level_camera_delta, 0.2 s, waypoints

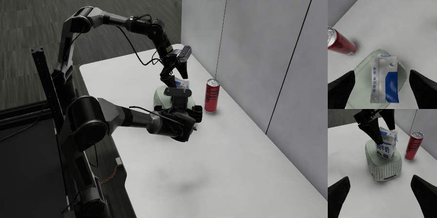R 41 682 759, -2 49 87, 100 2 1, 99. L 57 710 942, 39 89 -23, -49 -2 -87, 86. Camera 912, 0 67 75, 100 0 0

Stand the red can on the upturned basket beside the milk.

R500500500500500500501 L491468519497500500499
